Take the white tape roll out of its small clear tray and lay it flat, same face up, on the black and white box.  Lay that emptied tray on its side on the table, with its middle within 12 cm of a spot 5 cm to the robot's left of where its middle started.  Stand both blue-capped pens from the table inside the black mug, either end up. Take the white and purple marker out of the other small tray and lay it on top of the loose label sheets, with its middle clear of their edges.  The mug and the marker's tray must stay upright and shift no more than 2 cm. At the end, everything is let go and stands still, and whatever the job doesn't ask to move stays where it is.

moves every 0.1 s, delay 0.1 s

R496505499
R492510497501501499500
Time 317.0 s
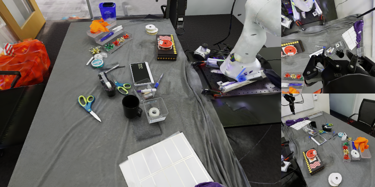C552 R541579392509595472477474406088e653492416

R481525494502502497500
R471537490503503496500
R459553485504504493500
R449562481505505491500
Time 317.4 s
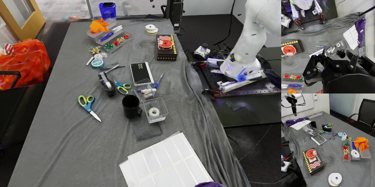C552 R538586391511596473475476406088e646491415

R442567479506505490477
R438569478506506490477
R437571478506506489460
R437571480507506489465
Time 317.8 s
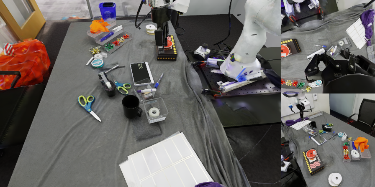C552 R525605386518596477469484406069e623492411

R439572481508506490468
R441573482508506491479
R450569484508505492489
R459564485507504493500
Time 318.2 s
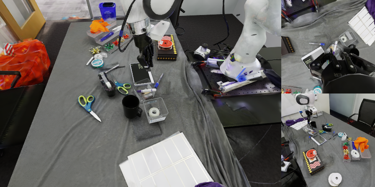C552 R513623381525595481463491408033e600500407

R470549490506503495500
R479535493505502497500
R485517497504502499500
R489505499503501500500
